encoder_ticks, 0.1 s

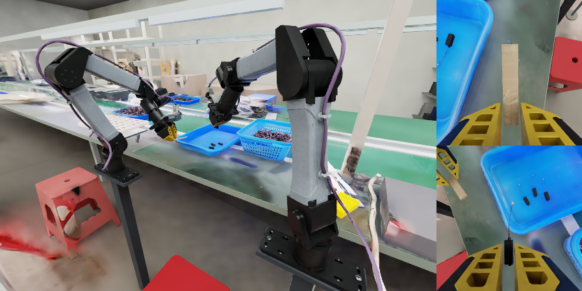R joints 54 105 91 -40 -7 -9, 267 52 178, 24 55 -80, 91 -42 -1, 8. L joints -5 69 41 -49 35 66, 209 236 98, 14 -58 -80, -97 -25 1, 15. Camera -337 -324 397, 78 47 -40, 52 -86 0
2662,3245,3088,1597,1967,1948,8,1987,2828,2518,1493,2444,2798,15

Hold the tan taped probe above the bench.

2613,3250,3114,1574,1989,1979,3,1987,2828,2518,1493,2444,2798,0
